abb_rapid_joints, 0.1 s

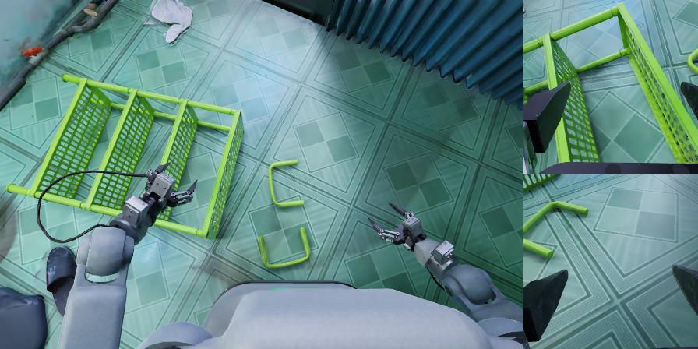R joints -120 44 38 108 26 8 -16, 269 -284 198, 71 43 -56, 53 -85 2, 86. L joints 111 -52 -62 -125 -19 26 33, 370 324 345, 73 -31 -61, -51 -84 -18, 89. Camera 159 103 1103, 26 0 -97, -1 -100 0
T_ROB_R: MoveAbsJ [-120.3,43.6,37.5,108.2,25.9,8.2,-16.2], vmax, fine, tool0;
T_ROB_R: g_MoveTo 85.7;
T_ROB_L: MoveAbsJ [110.6,-51.8,-62.5,-125.5,-18.8,26.0,32.8], vmax, fine, tool0;
T_ROB_L: g_MoveTo 89.0;

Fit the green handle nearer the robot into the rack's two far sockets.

T_ROB_R: MoveAbsJ [-118.3,42.4,34.0,105.9,23.4,11.0,-19.1], vmax, fine, tool0;
T_ROB_R: g_MoveTo 79.0;
T_ROB_L: MoveAbsJ [105.5,-45.7,-57.7,-121.1,-16.7,24.3,33.2], vmax, fine, tool0;
T_ROB_L: g_MoveTo 83.5;
